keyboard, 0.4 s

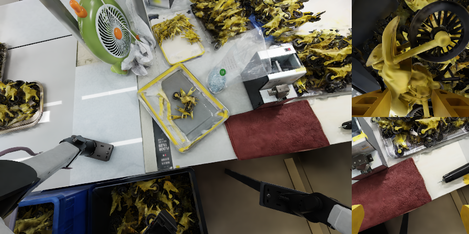R 479 237 93, 12 88 45, 97 -1 -23, 94. L -73 441 -207, 5 100 4, -63 6 -77, 37. Camera 540, -7 96 26, 100 7 0

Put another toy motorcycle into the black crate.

L> f42 s38 k1 j1 x37
